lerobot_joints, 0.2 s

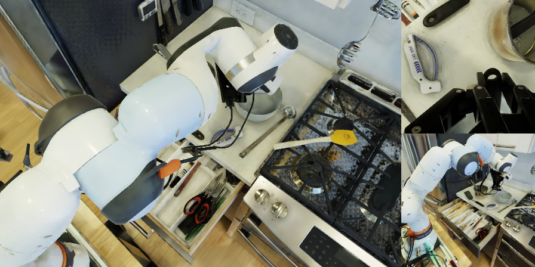R joints -27 42 27 -79 3 115 28, 714 -6 185, -2 36 -93, 59 76 28, 24. Camera 232 -321 979, 34 31 -89, 68 -74 0
{"j1.pos": -27.1, "j2.pos": 42.3, "j3.pos": 27.4, "j4.pos": -79.3, "j5.pos": 3.5, "j6.pos": 114.9, "j7.pos": 28.1, "grip.pos": 28}

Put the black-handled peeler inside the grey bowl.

{"j1.pos": -22.9, "j2.pos": 54.7, "j3.pos": 26.1, "j4.pos": -62.9, "j5.pos": 3.4, "j6.pos": 110.0, "j7.pos": 30.9, "grip.pos": 0}
